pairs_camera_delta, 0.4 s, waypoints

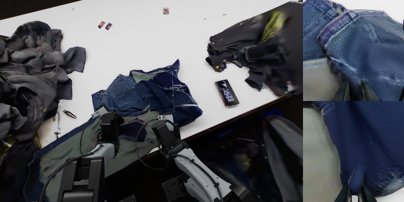R 82 134 796, 8 -23 97, 98 -16 -12, 10. L -199 59 839, -15 -52 84, 80 -56 -21, 14. Camera 826, 0 -43 -90

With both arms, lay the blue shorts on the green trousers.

R: position x=+0 y=+0 z=-1 rotation rx=+0.0 ry=-0.2 rz=+0.0 grip=+29 | L: position x=+1 y=-2 z=-1 rotation rx=+0.5 ry=+0.0 rz=+0.5 grip=+26
